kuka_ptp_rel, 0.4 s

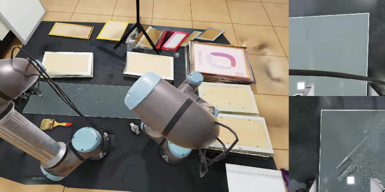R joints 52 -99 150 -138 -86 -36, 302 -264 6, 0 9 -100, 3 100 9, 88. L joints 135 -65 108 -130 -93 47, 303 689 5, 0 -8 -100, 4 100 -8, 88. Camera -142 -40 940, 46 0 -89, 4 -100 2

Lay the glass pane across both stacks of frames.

R: PTP_REL {A1 0.03, A2 0.38, A3 0.04, A4 -0.41, A5 0.00, A6 0.03}
L: PTP_REL {A1 0.01, A2 0.21, A3 0.05, A4 -0.26, A5 0.00, A6 0.01}
L: GRIP(87.2)
